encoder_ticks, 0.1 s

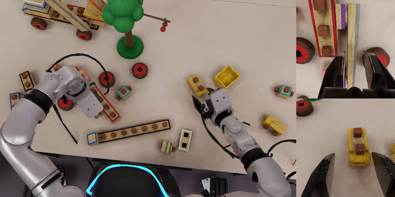R joints -48 -77 70 -1 79 -4 8, 344 -173 47, 74 48 -47, 54 -84 -1, 48. L joints -98 65 -103 18 -12 -25 -73, 293 184 61, -4 0 -100, -70 72 3, 25. Camera 75 -31 917, 27 2 -96, 9 -100 0
1498,1171,2847,2041,2942,2001,2137,48,935,2790,880,2252,1913,1766,1218,25

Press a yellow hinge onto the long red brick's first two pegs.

1501,1181,2851,2084,2934,1996,2165,49,935,2790,880,2252,1913,1766,1218,25
